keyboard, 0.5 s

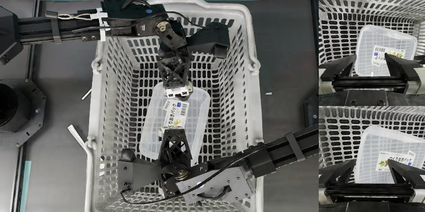R -19 681 52, -21 91 35, 1 -35 94, 66. L 26 652 209, 25 92 -31, -1 -32 -95, 63. Camera 793, -5 97 24, 100 5 0

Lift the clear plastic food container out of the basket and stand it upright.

R> d1 f1 L> d3 f11 w1 k1
